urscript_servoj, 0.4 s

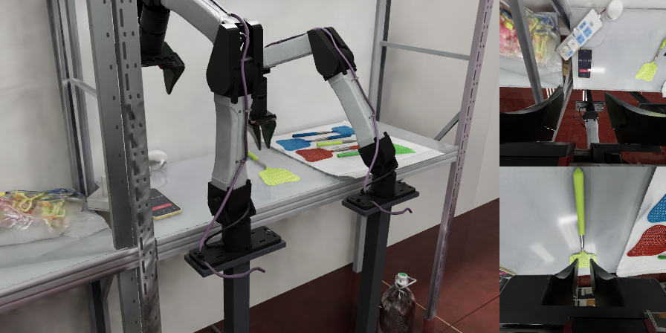R joints 17 124 103 -70 2 28, 366 -109 66, 1 -3 -100, -20 -98 3, 23. L joints 12 86 110 -86 5 10, 279 281 303, 47 2 -88, 1 -100 -2, 87. Camera -787 749 580, 76 -53 -38, -57 -82 0
servoj([0.2911, 2.1595, 1.8027, -1.2166, 0.0321, 0.4870]) # right
rq_move(186) # right
servoj([0.2119, 1.5003, 1.9147, -1.5034, 0.0793, 0.1793]) # left
rq_move(0) # left

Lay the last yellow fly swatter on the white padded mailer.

servoj([0.2898, 2.1861, 1.7727, -1.1682, 0.0022, 0.4566]) # right
